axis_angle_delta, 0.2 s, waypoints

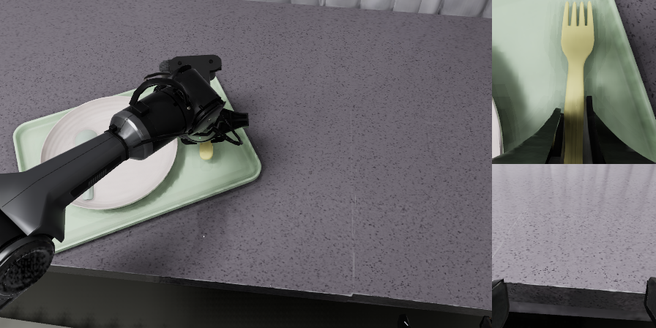R 176 -274 45, 94 11 -31, 11 -99 -2, 100. L 450 90 33, 45 8 -89, 20 -98 1, 17. Camera 14 -38 645, 53 7 -85, 13 -99 0

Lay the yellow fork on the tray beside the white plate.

right position: 0.0 0.0 0.0
left position: 0.1 -0.4 -0.6; rotation: -0.01 -0.89 -0.46 1.4; gripper: 1.3
